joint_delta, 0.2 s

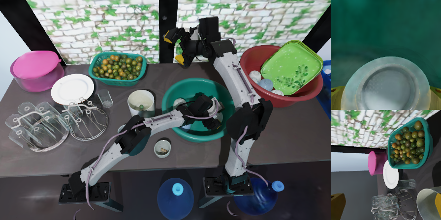R joints 15 110 120 -41 -33 59, 482 -86 361, 56 72 -42, -8 -46 -88, 94. L joints -59 156 133 -14 10 6, 334 -306 43, 26 -76 -59, -94 -33 0, 77. Camera -147 -27 854, 55 -3 -84, -4 -100 0

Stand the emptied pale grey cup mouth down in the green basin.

L500500482502493501459
